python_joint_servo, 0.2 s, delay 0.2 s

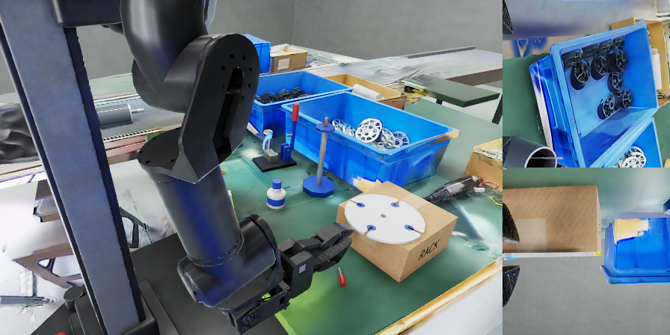R joints 21 -14 10 -39 73 -6 -77, 191 -337 85, 100 -2 0, 0 -1 100, 22. L joints 37 8 47 -118 0 19 -62, 268 451 257, 74 -29 -61, -39 -92 -3, 92. Camera -246 -626 523, 51 70 -50, 81 -59 0
right.servo_j([0.366, -0.252, 0.173, -0.674, 1.273, -0.102, -1.349])
right.gripper.move(0.022)
left.servo_j([0.652, 0.143, 0.815, -2.057, 0.008, 0.332, -1.084])
left.gripper.move(0.092)

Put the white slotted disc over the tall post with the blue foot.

right.servo_j([0.351, -0.257, 0.169, -0.722, 1.269, -0.093, -1.287])
